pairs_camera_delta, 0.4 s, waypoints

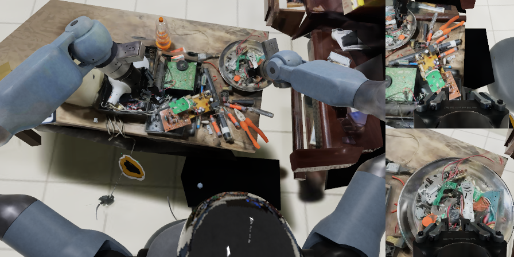R 222 -213 1188, -14 -12 98, 96 -28 11, 23. L -101 -87 929, 43 36 83, -7 93 -37, 25. Camera 1061, 0 -36 -93

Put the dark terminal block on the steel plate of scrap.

R: position x=-2 y=+0 z=-3 grip=+12 | L: position x=+0 y=+0 z=+0 rotation rx=+0.1 ry=+0.0 rz=+0.1 grip=-1
